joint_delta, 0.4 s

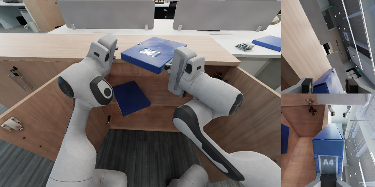R joints 47 -42 -12 -114 -8 159 -45, 371 -61 908, 81 58 -7, 6 4 100, 0. L joints -2 -34 -3 -104 -35 155 9, 435 191 940, 95 -32 -3, -10 -39 91, 44. Camera -59 38 1168, 70 4 -71, 5 -100 0

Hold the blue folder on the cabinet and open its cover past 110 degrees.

L487553503547497524522501
